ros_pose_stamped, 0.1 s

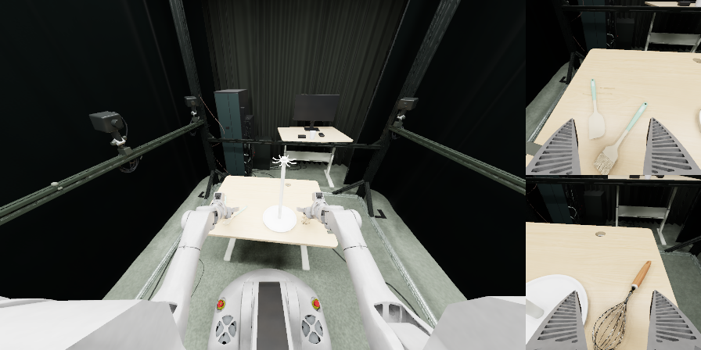R 500 -241 90, 75 -2 -66, -2 -100 1, 119. L 505 234 90, 76 -1 -65, -1 -100 0, 119. Base. Camera -119 24 732, 84 0 -54, 0 -100 -1
right_pose: {position: {x: 0.4999, y: -0.2414, z: 0.0900}, orientation: {x: 0.910, y: -0.005, z: 0.414, w: 0.009}}
right_gripper: {position: 0.1191}
left_pose: {position: {x: 0.5051, y: 0.2339, z: 0.0900}, orientation: {x: 0.908, y: -0.002, z: 0.418, w: 0.002}}
left_gripper: {position: 0.1189}
base: {forward: 0.0000, left: 0.0000, turn_left: 0.000}

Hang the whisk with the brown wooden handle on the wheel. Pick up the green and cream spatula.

left_gripper: {position: 0.1186}
base: {forward: 0.0076, left: -0.0061, turn_left: 0.005}
